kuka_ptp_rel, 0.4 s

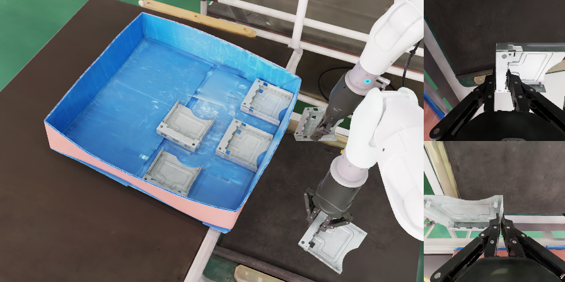R joints 137 -72 -100 76 -84 -83 -34, 488 -147 239, 25 1 -97, 0 100 1, 2. L joints -141 77 106 -78 74 82 -49, 415 108 228, 10 2 -99, -96 26 -9, 19. Camera 431 698 1239, 24 -57 -79, -92 -39 0

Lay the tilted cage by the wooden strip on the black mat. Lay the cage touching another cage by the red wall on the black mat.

R: PTP_REL {A1 -11.83, A2 0.48, A3 -4.12, A4 0.16, A5 -9.99, A6 10.83, A7 3.28}
R: GRIP(0.0)
L: PTP_REL {A1 8.25, A2 1.75, A3 4.74, A4 -2.79, A5 4.18, A6 -7.10, A7 -16.27}
L: GRIP(0.0)
